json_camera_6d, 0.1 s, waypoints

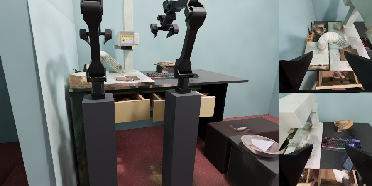R 150 -390 1155, -19 39 90, 97 -6 23, 86. L -272 -317 1067, -17 49 86, 97 -7 23, 86. Camera 237, 0 -96 -27
{"right": {"position": [0.150, -0.390, 1.155], "rotation": [-0.146, -0.920, 0.363, 0.970, -0.062, 0.235], "gripper": 0.086}, "left": {"position": [-0.272, -0.317, 1.067], "rotation": [-0.167, -0.871, 0.462, 0.972, -0.066, 0.226], "gripper": 0.086}}

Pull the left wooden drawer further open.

{"right": {"position": [0.150, -0.390, 1.155], "rotation": [-0.147, -0.920, 0.363, 0.970, -0.062, 0.235], "gripper": 0.086}, "left": {"position": [-0.228, -0.185, 1.082], "rotation": [-0.215, -0.728, 0.651, 0.973, -0.106, 0.203], "gripper": 0.086}}
